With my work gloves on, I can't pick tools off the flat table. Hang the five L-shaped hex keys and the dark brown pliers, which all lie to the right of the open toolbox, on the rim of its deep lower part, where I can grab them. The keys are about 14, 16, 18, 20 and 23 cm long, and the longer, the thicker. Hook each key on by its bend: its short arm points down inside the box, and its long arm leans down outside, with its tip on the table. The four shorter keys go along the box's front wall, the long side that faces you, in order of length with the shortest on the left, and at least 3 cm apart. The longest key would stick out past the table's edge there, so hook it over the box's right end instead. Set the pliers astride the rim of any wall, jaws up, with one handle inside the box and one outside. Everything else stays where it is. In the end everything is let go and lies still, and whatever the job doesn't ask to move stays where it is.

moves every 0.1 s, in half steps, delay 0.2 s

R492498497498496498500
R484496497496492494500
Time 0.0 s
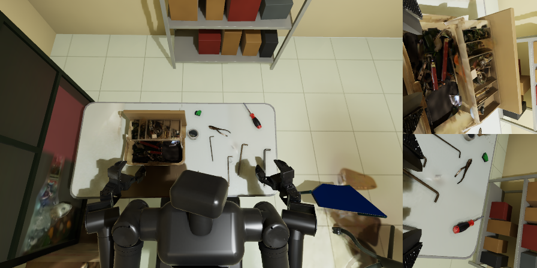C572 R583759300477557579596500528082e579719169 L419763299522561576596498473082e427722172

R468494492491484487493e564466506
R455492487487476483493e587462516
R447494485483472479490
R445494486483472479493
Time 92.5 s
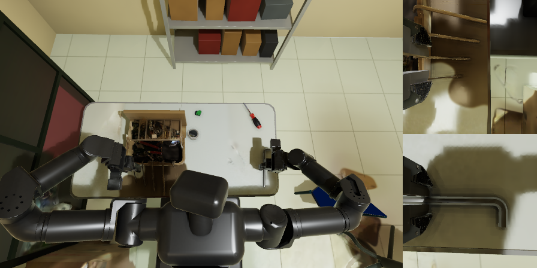C572 R597806295500600500600500490013e632690244 L417760286500600491400500500021e376650243

R500488498 L510500503500498498500
R502474498 L518498505500496496500
R498448502500498502490 L539498513501490492500
R491428509502496502490 L555498518503486490500
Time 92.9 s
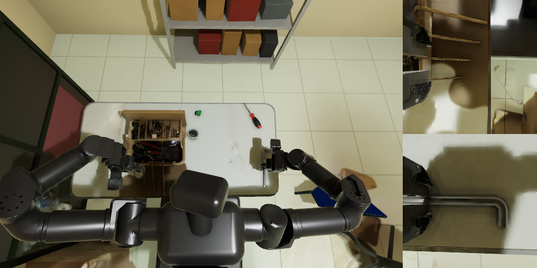C572 R597805294500600500600500490013e632689244 L418760287501600491400501499021e376650243

R493450514 L539498511501492492500
R477468517501490508490 L543498511501492492500
R459468513499482516490 L559496518501486490500
R469476518501486512490 L545498511501492492500
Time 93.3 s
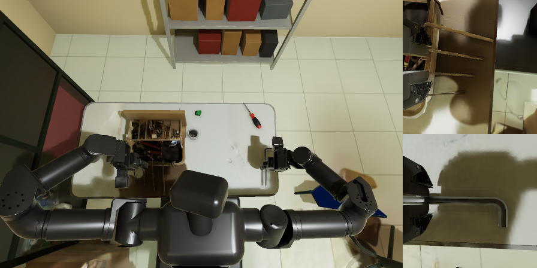C572 R595795294498600499600502493013e633686242 L427759290508599493401507491021e376652245

R465480520501484514490 L545498511501492492500
R447478521499476522490 L561496518503486488500
R463482520501484514490 L544498509501492490500
R465482522501484514490 L544498509501492492505
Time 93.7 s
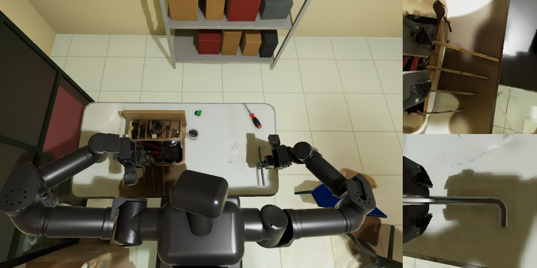C572 R587791296486599496599514506013e632687245 L437758294515599495403514482021e375656248

R449480521499476520490 L561496518501486490505
R459482521499484514490 L546498509501492492500
R463482520499484514490 L546498509501492490500e501514516
R449478519499476522490 L561496516501486488500
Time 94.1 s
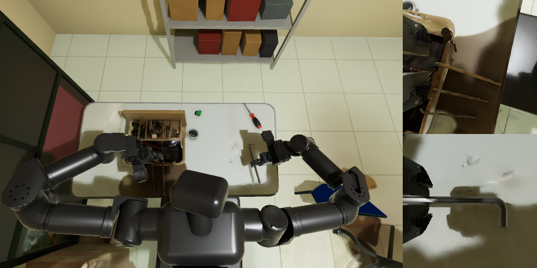C572 R577788299475596492595526519013e630690251 L447757297521598498405520475024e375659251

R459480519501482516490 L544498509501492492500
R461482519501484514490 L544500507501492492500
R447478519499476520490 L561498518501486488500
R457480517499484516490e486496537 L542498509501492492500
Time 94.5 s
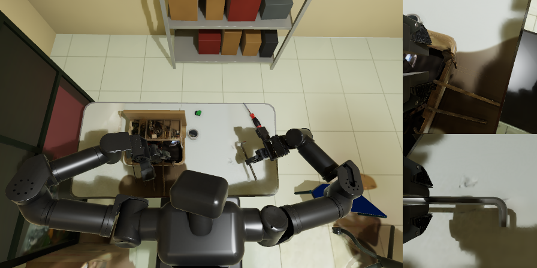C572 R569786301465593487587537531013e628692258 L456757300528596501409527468025e376659255

R459480519499484516490e484492535 L542498507500492494500
R451480519499476520490 L559496516501486490500
R457482513499482516490 L544498509501492492500
R459482513499484516490 L544500507501492492505
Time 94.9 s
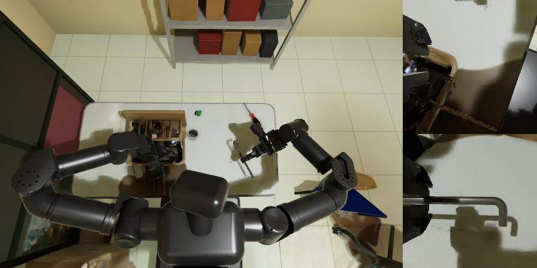C572 R560782304456587479576549542013e624692265 L467756304534594505415533460025e379657261

R447478519499476520490 L559496516501488488505
R455480515499484516490e480490535 L542498509500494494500
R457480515499484516490e480486533 L544500509500492494500
R453482517497476520490 L561496516501486488500e525504540
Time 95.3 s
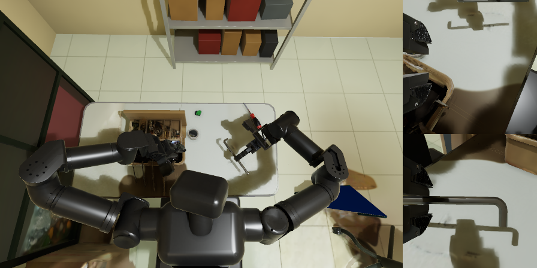C572 R550779306448580470562559551013e620694273 L476755308540591509420539454029e383655268

R457484513499482516490 L544498507501492492500e514508527
R459484513499484514490 L544498507501492492500
R449480517499478520490 L559498516501486488500
R455482513499484516490 L544498507501492492500
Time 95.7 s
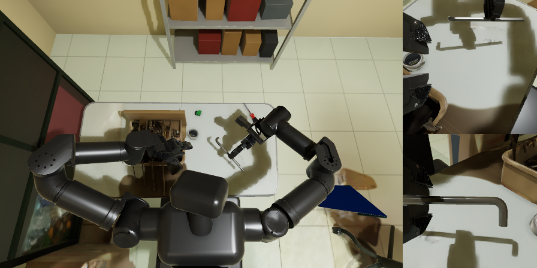C572 R542776308444573462548566557013e615693279 L486754311544589513427544449030e387655275

R461484512499484514490 L542502505500492494500
R457484515499480518490 L551500513501488492500
R455482513499482518490 L548502509501492492500
R469488512499486512490 L538506508500494494500
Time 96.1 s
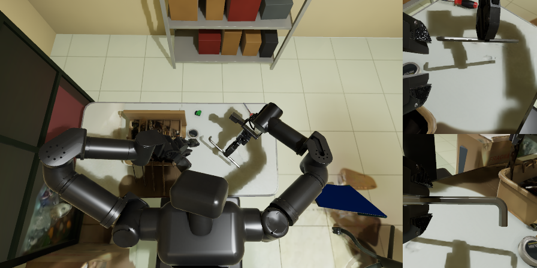C572 R533773311441566453531572562013e609694285 L495754314549585518434550443030e393656281

R471488510499488510490 L529510510500494496500
R471488510499490510490 L528510508
R477490511499492510490 L522510505500498496500
R482492507499492508490 L518506505
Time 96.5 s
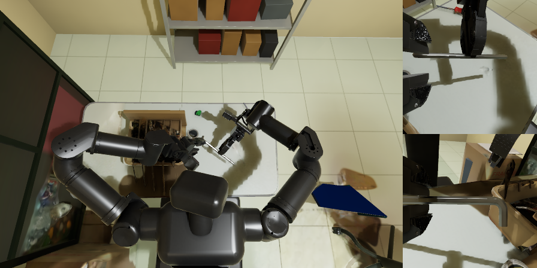C572 R526771312441560445517575563013e603695290 L503755316551583521439552441030e399657287

R486492505500494506490 L512506505500496498500
R488494505 L510504505500498500505
R490494505502496504490 L506504500498500500505
R488492503502494506490 L506504500
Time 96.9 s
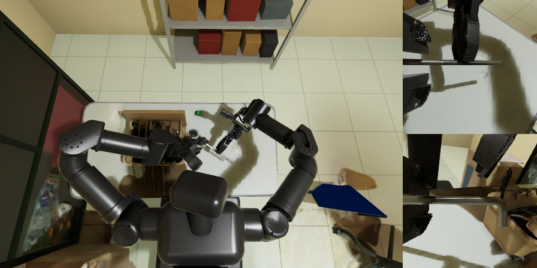C572 R523770313441556442511577563013e600696292 L506756318552582523441554440030e401658290

R488492503500496504490 L504506500
R488494505500496504490 L504504500
R490494503 L504502502500498498500
R494496504
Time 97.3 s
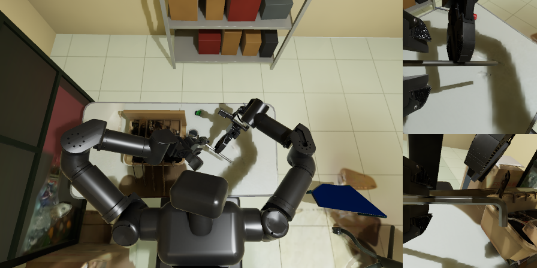C572 R521769314441555440507577564013e598696293 L507757318552582522441553440034e402659291

R498496502
R498496502
R498496500
R498496502
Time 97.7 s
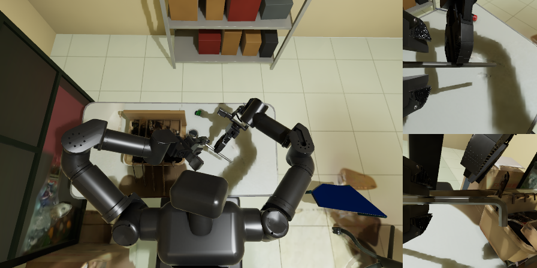C572 R521769314441555440506577564013e597696293 L508757318553582522442554439034e403660292

R498496502
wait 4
L504506502
L508514505
L518530507
L525542512
L523540510502502500495
L520534507502502500495
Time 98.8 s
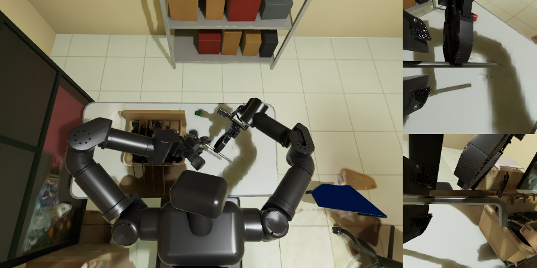C572 R521769314441554440506577564013e597696294 L510761319553582523442554439034e406662294

L512522505500500502495
L504510502
L502502500500500500470
L500500500500502500471
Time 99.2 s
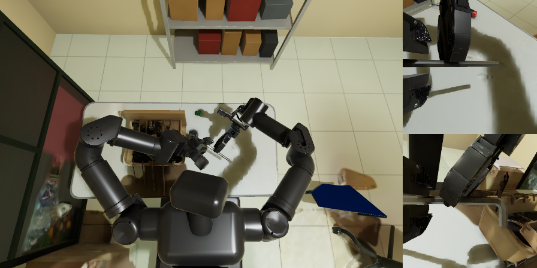C572 R521769314441554440506577564013e597696294 L513766321553582523442554440030e411665298

L500500500500502500480
L500500502500500500490
L500500502500500500490
L500500500500500500490
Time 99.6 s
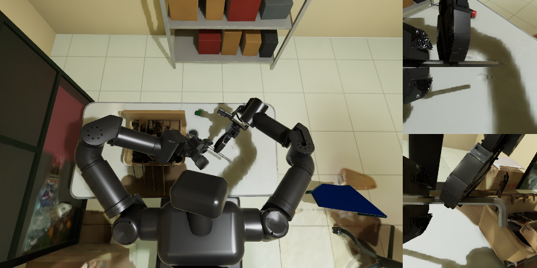C572 R521769314441554440506577564013e597696294 L514766321553582523441554440011e411665298

R500500500500500500515
R500500500500500500515
R500500500500500500513
R502504500500500500506
hold
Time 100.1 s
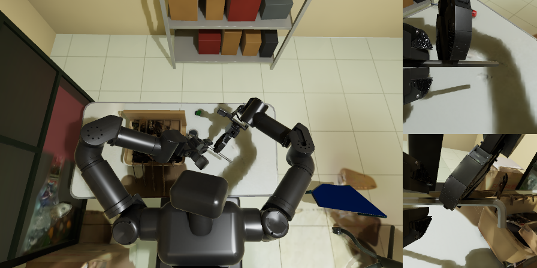C572 R520768314441554440505577564022e597696294 L513767321553582523441554440011e411665298

hold
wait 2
R508494507
R515486515
R532476530 L496502500498496502490
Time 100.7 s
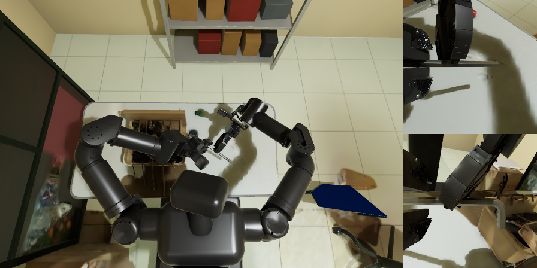C572 R521768314441554440505577564026e597695294 L513767321553582523441554440011e411665298

R546468539 L492504497494492504490
R546476531 L486506493488484505490
R541488517 L481508489483476509490
R538498504 L477510486481472511490
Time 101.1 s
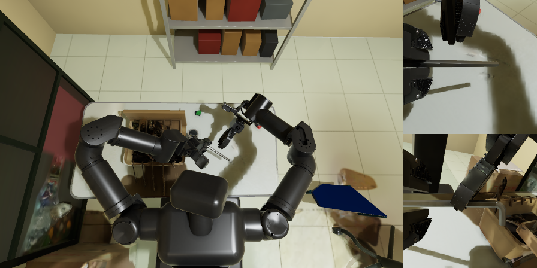C572 R527763319441554439504577564026e598693294 L512767321550584523444551435011e411666298

R538500502 L479508485481472511490
R538500500 L479510489481470511490
R538500500 L479510491481470511490
R536500500 L477508490479470509490
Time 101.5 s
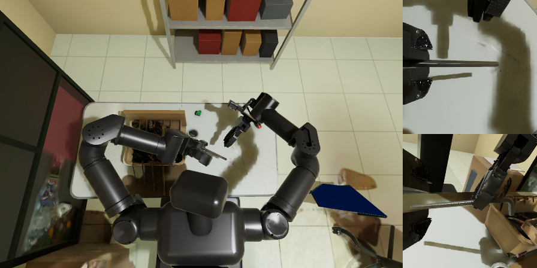C572 R534763321441554440505577564026e601692292 L506770318538591519455536418011e413667300

R536500500 L477508490479470509490
R538498502e510484495 L476510492481470511490
R538498502e510482495 L477510490481470511490
R540500501 L477512490479470511490e513526509
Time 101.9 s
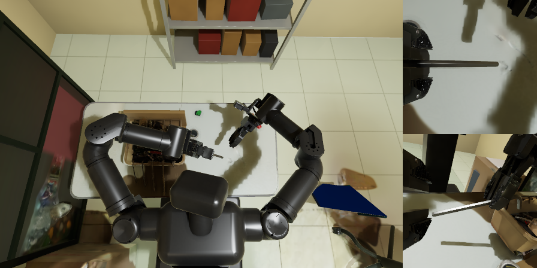C572 R541763320441554440505577564026e604691290 L500772316527596513473520406011e416670301

R540502501 L477516490479470511490e513526509
R530500502 L484522493486478507490
R520500501 L492524495492488505490
R516498501 L494524498494492504490
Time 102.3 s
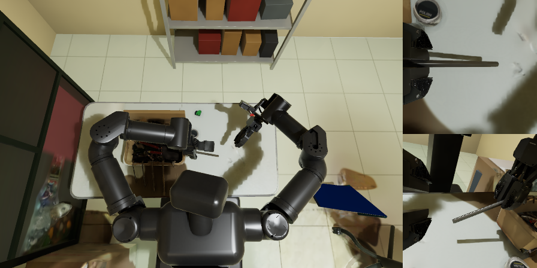C572 R548763320441554440505577564026e606689289 L495775314517598504492505400011e418673303

R514498501 L494522496496494502490
R512500501 L494518496496494502490
R510500501e500486502 L496512496496496502490
R508500501e498484504 L498510500
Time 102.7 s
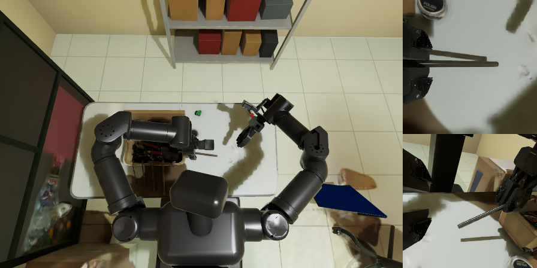C572 R551762320441554440505577564026e607689288 L494780313515599501498502400011e420676304

R510500503 L498510498
R506500500 L498512498
R504500500 L500512500500498500490
L500508500
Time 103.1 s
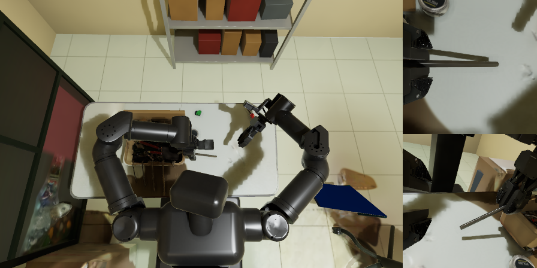C572 R552763320441554440505577564026e607687288 L493782313514599500499500400011e420678304

L500504498
hold
hold
hold
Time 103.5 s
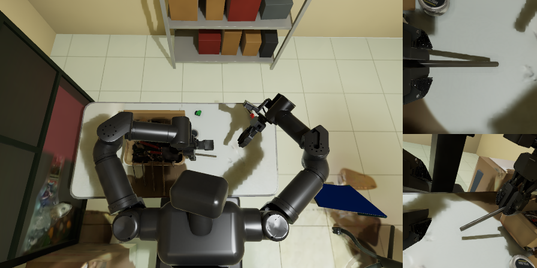C572 R553763320441554440505577564026e607687288 L493783313514599500500500400011e420679304

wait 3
L500504500
L500506500
L500514500
L500520502
L498524500
L500524500
L500518498
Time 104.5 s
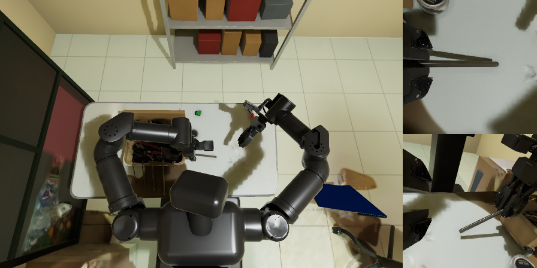C572 R553763320441554440505577564026e607687288 L493786313514599500500500400011e421680304

L500510500
L498506500500500500515
L498504500500500502515
L498502500498500502512
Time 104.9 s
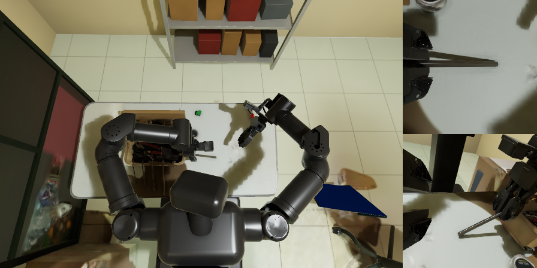C572 R553763320441554440505577564026e607687288 L493789313514599500500500400011e421682304

L498502500500500500505
hold
hold
hold
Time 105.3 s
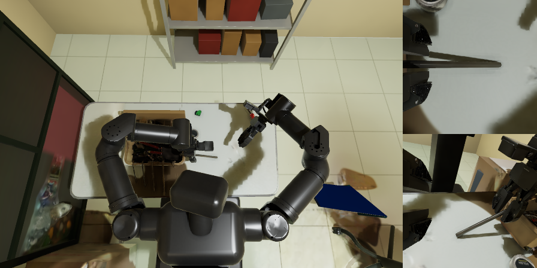C572 R553763320441554440505577564026e607687288 L493789313514599501500500400024e421682304

hold
L500488498
L500476498
L502446502
L500422506
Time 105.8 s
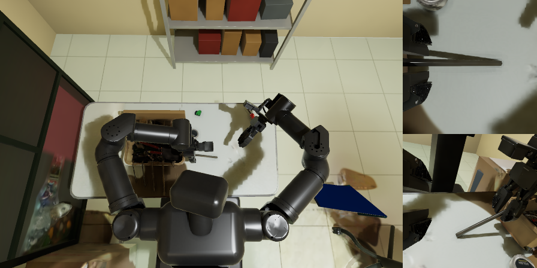C572 R553763320441554440505577564026e607687288 L493788312514599500500500400024e421681304

L501406508
L502402506
L492392505
L480382507
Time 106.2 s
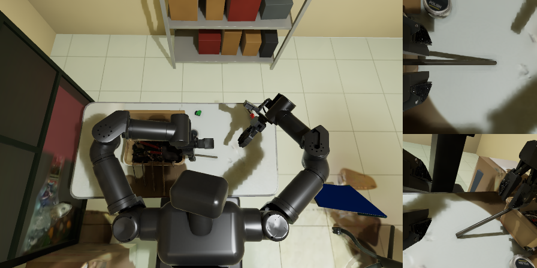C572 R553763320441554440505577564026e607687288 L493773312514599500500500400024e419673303

L469392508
L467408508e466426462
L478444505e480442471
L488472507
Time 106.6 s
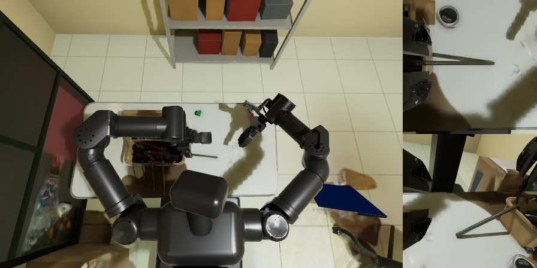C572 R553763320441554440505577564026e607687288 L488752312514599499500499400024e414660298

L492494501
L498498502
hold
hold
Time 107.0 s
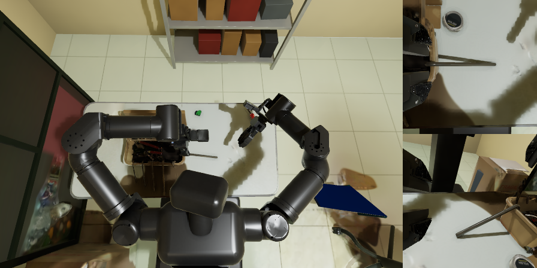C572 R553763320441554440505577564026e607687288 L486747313514599500500500400024e411654295

hold
hold
hold
hold
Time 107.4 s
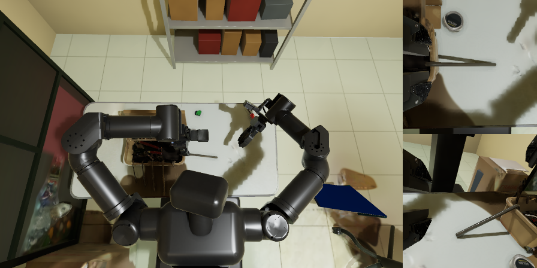C572 R553763320441554440505577564026e607687288 L486747313514599500500500400024e411654295

hold
hold
hold
hold
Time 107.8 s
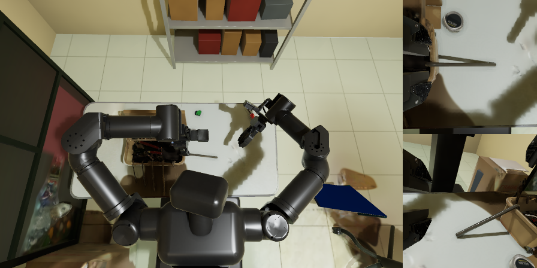C572 R553763320441554440505577564026e607687288 L486747313514599501500501400024e411654295

hold
hold
hold
hold
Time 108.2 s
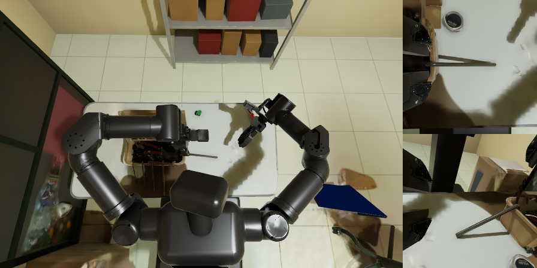C572 R553763320441554440505577564026e607687288 L486747313514599501500500400024e411654295

done
